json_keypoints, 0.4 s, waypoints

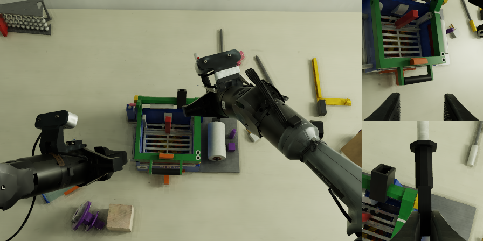R 369 -90 168, 51 19 -84, 32 -95 -2, 10. L 216 102 218, 41 -59 -69, -14 -79 59, 36. Camera 3 2 849, 42 -3 -91, 0 -100 4
{"right": {"points": [307.7, -112.8, 268.6, 364.3, -76.1, 168.3, 373.8, -104.4, 167.7]}, "left": {"points": [166.3, 173.1, 301.3, 211.5, 79.4, 235.1, 219.6, 124.0, 201.6]}}

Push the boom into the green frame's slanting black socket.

{"right": {"points": [217.3, -74.0, 269.8, 268.2, -40.7, 165.9, 276.7, -58.8, 166.2]}, "left": {"points": [198.8, 144.4, 291.2, 230.3, 45.7, 225.6, 225.6, 81.2, 189.6]}}
